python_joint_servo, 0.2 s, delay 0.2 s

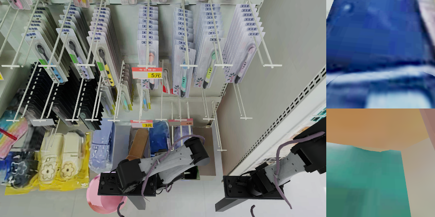R joints -65 91 95 -59 -48 -48, 272 -511 813, 85 -3 -53, -1 -100 3, 94. L joints -66 193 49 78 -50 -62, 194 114 201, 81 8 -59, 11 -99 2, 79. Camera -175 89 1372, 50 2 -87, 3 -100 -1
right.servo_j([-1.131, 1.583, 1.664, -1.029, -0.843, -0.841])
right.gripper.move(0.094)
left.servo_j([-1.148, 3.370, 0.849, 1.362, -0.869, -1.085])
left.gripper.move(0.079)

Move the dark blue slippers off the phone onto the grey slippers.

left.servo_j([-1.133, 3.445, 0.915, 1.366, -0.830, -1.035])
left.gripper.move(0.040)
